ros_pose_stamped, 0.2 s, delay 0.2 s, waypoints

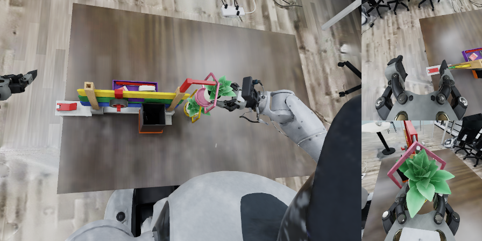R 404 -106 229, 26 93 -26, 96 -27 0, 61. L 435 489 269, 81 -16 -56, -19 -98 0, 86. Camera 141 208 875, 24 -26 -94, -6 -96 26
right_pose: {position: {x: 0.4045, y: -0.1057, z: 0.2285}, orientation: {x: -0.632, y: -0.479, z: -0.485, w: 0.370}}
right_gripper: {position: 0.0612}
left_pose: {position: {x: 0.4346, y: 0.4892, z: 0.2695}, orientation: {x: 0.880, y: -0.083, z: 0.466, w: 0.046}}
left_gripper: {position: 0.0859}

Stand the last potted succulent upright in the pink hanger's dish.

right_pose: {position: {x: 0.4047, y: -0.0965, z: 0.2274}, orientation: {x: -0.630, y: -0.480, z: -0.485, w: 0.371}}
right_gripper: {position: 0.0216}
left_pose: {position: {x: 0.4340, y: 0.4884, z: 0.2700}, orientation: {x: 0.879, y: -0.087, z: 0.466, w: 0.050}}
left_gripper: {position: 0.0856}
